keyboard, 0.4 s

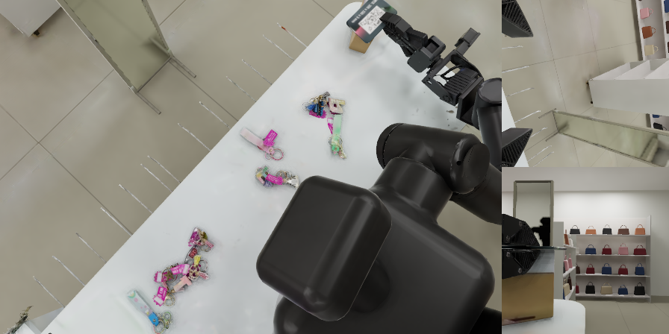R 346 909 534, -71 0 71, 0 100 0, 3. L -413 754 -206, -42 58 69, 86 1 51, 103. Camera 1007, 0 99 16, 100 0 0

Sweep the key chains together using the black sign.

R> d1 r18 s6 q1 l2 x3
